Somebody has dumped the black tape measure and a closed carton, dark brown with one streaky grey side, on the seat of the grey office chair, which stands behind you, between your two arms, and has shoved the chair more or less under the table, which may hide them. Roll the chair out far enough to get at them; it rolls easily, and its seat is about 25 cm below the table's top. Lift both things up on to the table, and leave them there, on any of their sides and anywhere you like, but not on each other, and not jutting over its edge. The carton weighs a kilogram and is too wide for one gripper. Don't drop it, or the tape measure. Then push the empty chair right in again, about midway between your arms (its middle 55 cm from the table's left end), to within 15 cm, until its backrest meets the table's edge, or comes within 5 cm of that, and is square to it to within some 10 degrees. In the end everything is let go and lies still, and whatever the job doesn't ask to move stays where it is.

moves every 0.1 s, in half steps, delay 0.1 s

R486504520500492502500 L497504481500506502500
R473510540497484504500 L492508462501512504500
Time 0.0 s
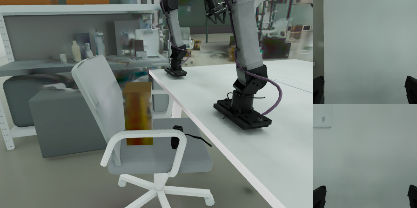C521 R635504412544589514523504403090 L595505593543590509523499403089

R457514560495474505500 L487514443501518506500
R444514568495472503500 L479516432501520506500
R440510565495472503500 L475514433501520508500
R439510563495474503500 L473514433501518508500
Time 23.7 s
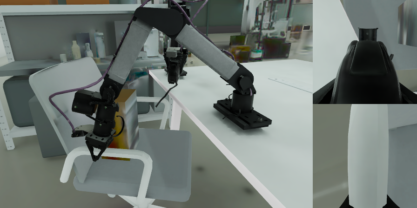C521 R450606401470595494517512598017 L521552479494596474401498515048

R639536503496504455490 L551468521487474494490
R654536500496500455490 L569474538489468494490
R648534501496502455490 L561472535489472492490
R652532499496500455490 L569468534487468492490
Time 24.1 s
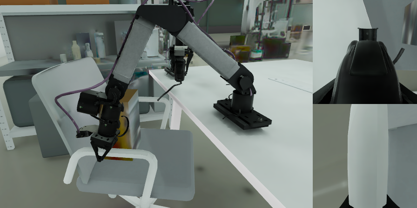C521 R455606401471595493515512598017 L528552484497596474400498505048

R642534502496504455490 L548470518487478492490
R633534502496504455490 L538476517489482492490
R644534502496502455490 L553478523491476492490
R654532500496500455490 L573480539491468492490
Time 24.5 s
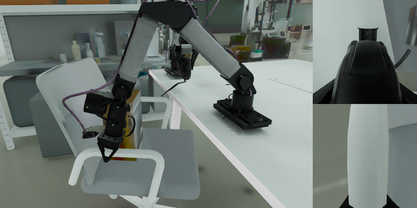C521 R458607400471595492513512598017 L531551486498596473400498499048

R648530499495500457490 L565478535491470492490
R655528498496500455490 L569478538489470492490
R644532500496502455490 L545478522490478490490
R634530500496504455490 L535480520491484492490
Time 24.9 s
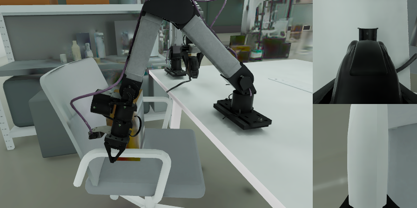C521 R464607399471595490509513599017 L540551492502596473401498486048

R644530500496502455490 L550480527491478490490
R657530498496500455490 L571482538491470490490
R648526499496500455490 L563482535491474490490
R657526496496498455490 L564484539491472490490
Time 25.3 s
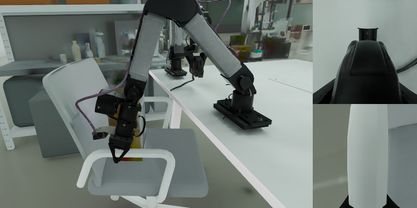C521 R468607399472595490507513599017 L548551497505596473403498475048

R644528500496502455490 L544484526493482491490
R638528501496504455490 L535484520493486491490
R642524500496502455490 L550484527493480491490
R658526499496500455490 L568484542493474491490
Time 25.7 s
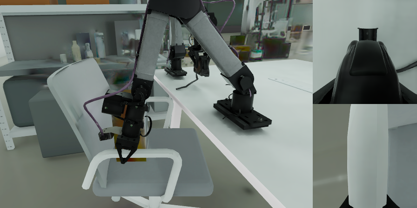C521 R472607398472595489504513599017 L552552499507596473405498469048

R648524499496500455490 L559484536494476489490
R657522498496498455490 L560486541494476489490
R642522500496502455490 L538484525494486489490
R637524503496502455490 L533484522493488491490
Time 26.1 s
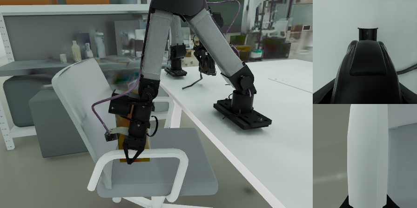C521 R478607397473595488501513599017 L560552504510596474409498459048

R642522502496502455490 L550484531494482489490
R658522499496498455490 L566486542494474489490
R652520499495500457490 L559486536494476489490
R658520499495498457490 L560486539494476487490
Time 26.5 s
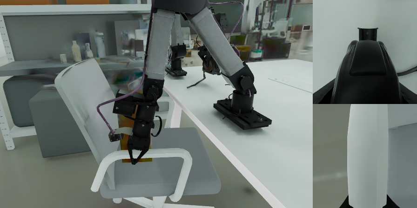C521 R483607396473595487498513599017 L568553510512596476415498448048

R644518500496500455490 L546484526494484487490
R650518499496500455490 L559492534494478487490
R660518499496498455490 L572498543496472487490
R654518500495498457490 L557498532496478487490
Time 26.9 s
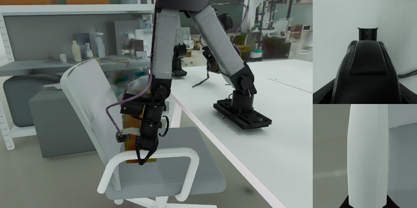C521 R488607396474595486495513599017 L575553515515596476420498440048

R655516498495498457490 L554500529498480489490
R652516499495498457490 L547520524498484489490
R650514499495500457490 L545534524498484489490
R644514500495500457490 L539532521498486489490
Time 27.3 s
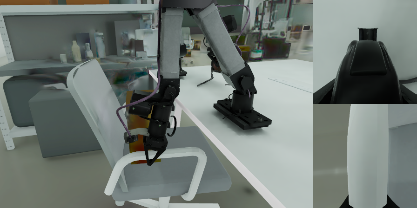C521 R494607395474595485491513599017 L581557519517596478425498433048

R634514500495502457490 L529528511498492489490
R621514502495504457490 L526520502496494487490
R613514503495506457490 L524522500496496485490
R611514505495506457490 L520514501496494487490
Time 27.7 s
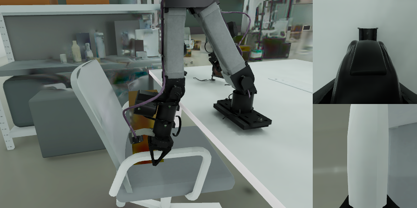C521 R497607395475596484489513599017 L582563520517596479426498432048

R611514505495506457490 L520510501496494487490
R611514505495506457490 L515516509500494490490
R609514504495506457490 L508522514503494494490
R609514504495506457490 L505526519505494495490
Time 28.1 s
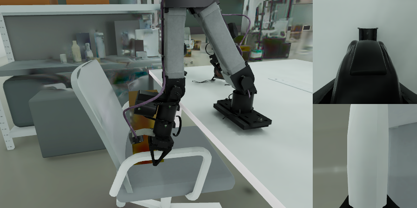C521 R497607395475596484489514598017 L584564518521594474426498433048

R605512502495506457490 L502528523507494497490
R601514503497506459490 L509516516503494492490
R597514502497506459490 L521500508500494488490
R593514504497506459490 L521498506500494488490
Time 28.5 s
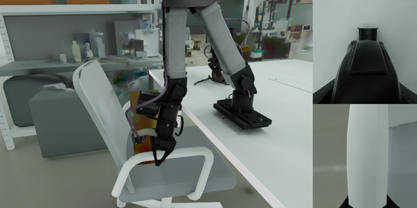C521 R500607394477596483488515598017 L582568520517596477426497433048

R589512503498506461490 L521498506500494488490
R587512503498506461490 L523498506500494486490
R584512504498506461490 L523498506500494486490
R583512504498506463490 L521498506500494488490
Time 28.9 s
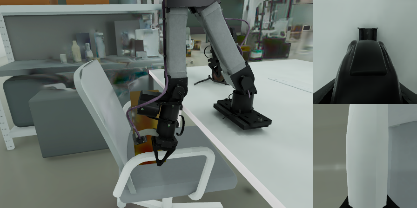C521 R500607394478596482488515598017 L582568520517596477426497433048

R580512506500506464490 L521498506500494488490
R580512506500508464490 L523498506500494486490
R580512506500508464490 L523498506500494486490
R578512505500508464490 L521498506500494488490
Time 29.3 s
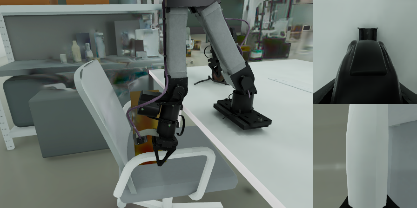C521 R501607394478596482488515598017 L582568520517596477426497433048

R578512505500508464490 L521498506500494488490
R578512505500508464490 L521498506500494488490
R578512505500508464490 L523498506500494486490
R578512505500508464490 L521498506500494486490
R576512505500508464490 L523498506500492488490
R586512505500502465490 L531476509500492488490
R597512504499498467490 L538454513500492488490
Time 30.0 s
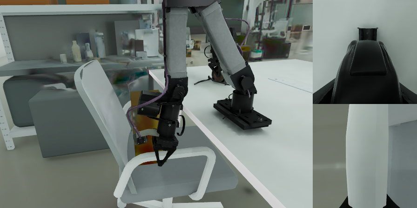C521 R501607394478596482488516598017 L582568520517596477426497433048

R605512502501492470490 L565452525500486486490
R609512500501488472490 L585454537500482486490
R597512502501492472490 L570468532500484488490
R589512503502490476490 L561482533501486492490
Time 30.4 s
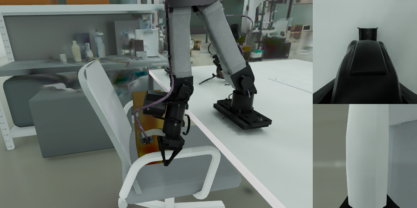C521 R507607394480596481485516597017 L590564523521595478430498428048

R581510502502490478490 L553488531503486494490
R573510502503488480490 L556486528501486494490
R571510502503488482490 L556488526500486490490
R567510501503486482490 L547492520500490490490
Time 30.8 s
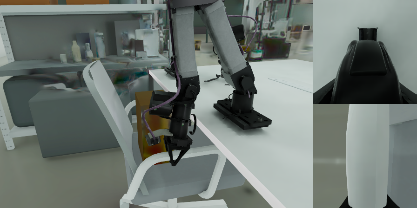C521 R512607394482596479482517597017 L598565528520596481436498423048

R563510501503486484490 L538496515500492490490
R557510501503486484490 L537494510498494487490
R550510502505488485490 L534492504498494487490
R544510501505488485490 L532492501496496485490
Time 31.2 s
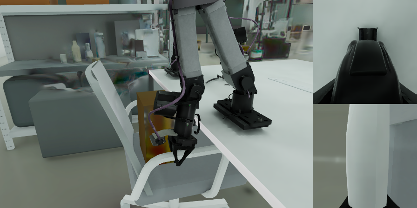C521 R515607394482596479480517596017 L599568530519596482437498423048

R540510503505490485490 L526496500498496487490
R538510502505490485490 L526502502498496487490
R538510502505490485490 L526504502498496487490
R536510502505490485490 L526504502498496487490
R536508504505492485490 L526504502498496487490
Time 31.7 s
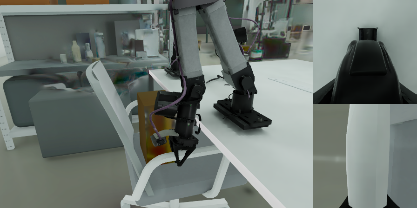C521 R516607393483596479479517596017 L600568530520596482437498423048

R536508504504492487490 L526504502498494487490
R534508504504492487490 L526504502498494487490
R534508504504492487490 L526504502498494487490
R534508504504492487490 L524504500498494487490
R534508504504494487490 L524504500498496487490
R534508504504494487490 L526504502498494487490
R516504503501496492540 L516502501499496492530
R498498502500500500540 L508500499501498496530
R492498501501500504540 L508500501501498496526
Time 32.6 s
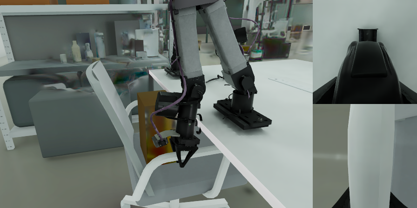C521 R521607393490597477479520596041 L600568530520596481437498423064

R440494506506502523515 L499498508
R500500500500500500508 L500500500500500500500
R500500500500500500500
hold
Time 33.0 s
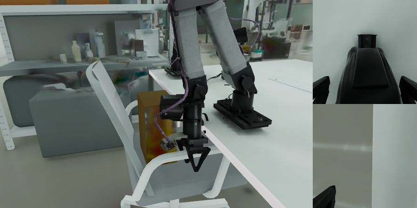C521 R526607390497596471480527594069 L601569529520596479436497423077

R494502509506500503500 L499500506
R489504514510500504500 L499498508
R487504516510500504500 L499498508
R485506516510500504500 L499498508
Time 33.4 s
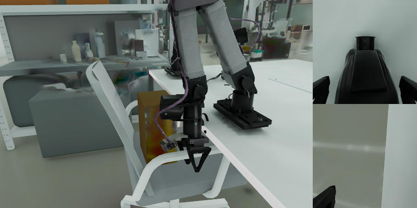C521 R526607389498595469480530593069 L601569528520596478436496424077

R485506516510500504500 L499500508
R485504516510500504500 L499498506
R483504515509500506500 L499498506
R483504515509500506500 L497498504
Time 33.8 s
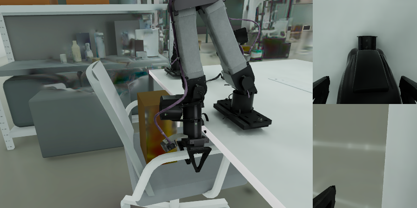C521 R527607389499595469481530593069 L601569529521596479436497423077

R483504517509500508500 L498498502
R481504517511500508500
R481504517511502508500
R483504517511502508500
R483504517511500508500
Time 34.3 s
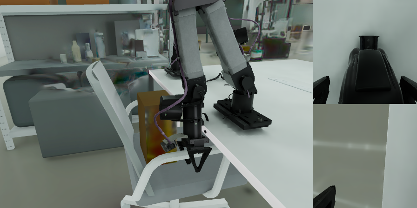C521 R527607389499595469481531593069 L601569529521596480436498423077

R481504517511500508500
R483504517511500508500 L496502501
R481504517511500508500
R483504517511500508500
R481504517511500508500
R483504517511500508500
R481504517511500508500
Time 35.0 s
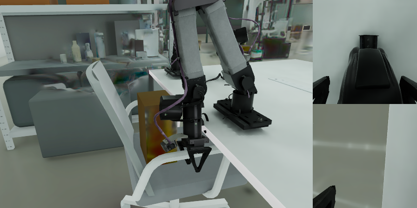C521 R527607389499595469481531593069 L601568529521596480436498423077

R481504517511500508500
R481504517511500508500
R483504517511500508500
R481504517511500508500
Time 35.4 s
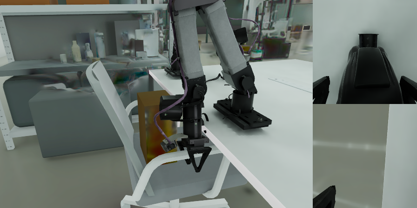C521 R527607389499595469481531593069 L601569529521596480436498423077

R483504517511500508500
R483504517511500508500
R483504517511500508500
R481504517511500508500
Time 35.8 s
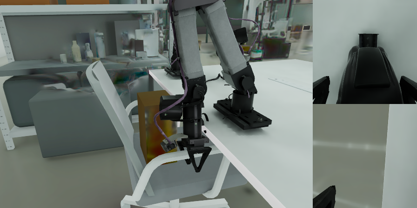C521 R527607389499595469481531593069 L601569529521596480436498423077

R481504517511500508500
R481504517511500508500
R461502526514500511507 L502474498
R441500535518500513507 L500448498
R426498540522500516513 L503420496
R407496545525498522509 L505400493
R390494548528498529505 L501400494
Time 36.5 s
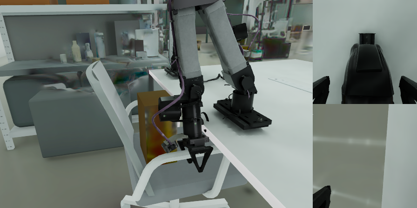C521 R529607390507595470483530594084 L602559529522595479436498423077

R385494543527498535500 L492434499
R375466546524498539500 L461434489501506506500
R374436548524498541500 L433426476501514504500
R377440544521498542500 L445436478500512502500
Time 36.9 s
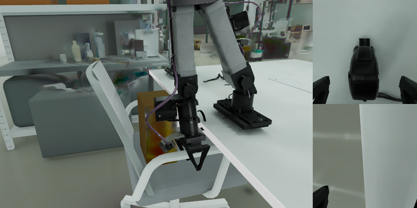C521 R527605392509596474483527595084 L599549527522595479434498425077

R383434541520496540500 L445450475498512498500
R404436540519498534500 L442478474500512500500
R408424541519498532500 L426492467502516502500
R402434538518498536500 L439498475502512502500
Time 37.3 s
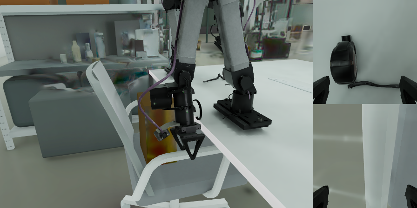C521 R523595394507597475482526595084 L587540521521594474426498433077

R400432542520502538500 L443500478502510500500
R405428545522506536500 L441502476500510498500
R401414548524510541500 L428504468500514498500
R397426545522508540500 L447502475500510498500
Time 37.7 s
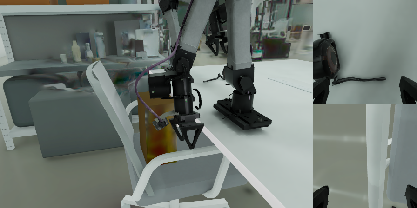C521 R522586395505597476482524595084 L575540516519594471419498441077

R400438550523516542491 L451500476499508496494
R406448553526522541491 L446502473501508496494
R403446557529528545495 L433502466499512494500
R402452552526524547500 L452498472499506496500
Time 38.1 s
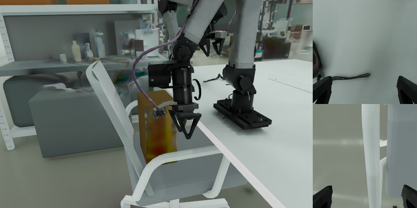C521 R520580397501598479488521597076 L564540510516594469414498450072

R402454554528526547491 L456500474497504495500
R405454557528530547491 L452502470497504493500
R404450561530532548500 L439502463497508493500
R403452555528528547500 L457498466495504493500
